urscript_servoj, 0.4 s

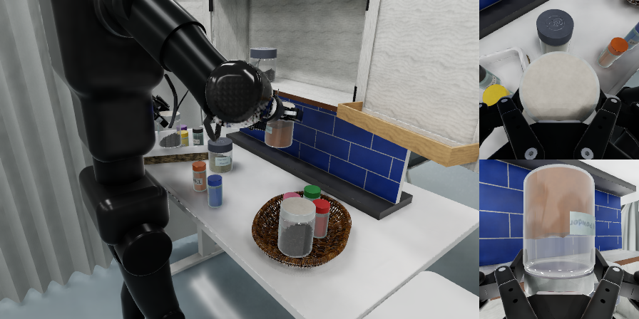R joints 20 -43 39 110 58 -8 18, 407 -144 252, 79 48 -39, -51 86 3, 81. L joints -2 79 -34 -125 -59 0 -9, 226 219 170, 48 -49 -72, -67 -74 5, 81. Camera -215 -819 519, 53 75 -41, 82 -58 0
servoj([0.3451, -0.7450, 0.6748, 1.9225, 1.0067, -0.1378, 0.3118]) # right
rq_move(19) # right
servoj([-0.0277, 1.3724, -0.5949, -2.1755, -1.0330, 0.0046, -0.1492]) # left
rq_move(19) # left

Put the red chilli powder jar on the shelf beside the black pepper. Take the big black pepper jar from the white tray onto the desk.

servoj([0.5123, -0.8717, 0.8180, 2.1931, 1.2793, -0.3988, 0.3315]) # right
rq_move(138) # right
servoj([-0.3175, 0.9030, -0.6100, -2.1961, -1.0202, 0.4608, -0.2360]) # left
rq_move(140) # left
